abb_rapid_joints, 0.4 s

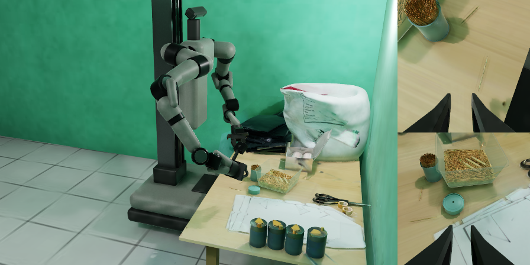R joints 11 85 -25 -94 39 -36 -46, 362 -310 138, 34 79 -52, 92 -39 0, 19. L joints 9 58 -57 -135 -4 42 -4, 262 15 86, 28 -49 -82, -92 -39 -8, 22. Torso joints 298. Base. Camera 684 -1748 848, -32 88 -34, 94 34 0
T_ROB_R: MoveAbsJ [11.4,85.4,-25.1,-94.3,39.3,-36.0,-46.3], vmax, fine, tool0;
T_ROB_R: g_MoveTo 19.0;
T_ROB_L: MoveAbsJ [9.4,58.4,-57.0,-135.4,-3.7,41.8,-4.3], vmax, fine, tool0;
T_ROB_L: g_MoveTo 21.5;
Set_torso [297.7];
Set_base [0.0,0.0,0.0];

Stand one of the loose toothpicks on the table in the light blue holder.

T_ROB_R: g_MoveTo 19.4;
T_ROB_L: MoveAbsJ [-0.1,53.9,-66.6,-134.4,-3.1,60.4,-6.3], vmax, fine, tool0;
T_ROB_L: g_MoveTo 23.0;
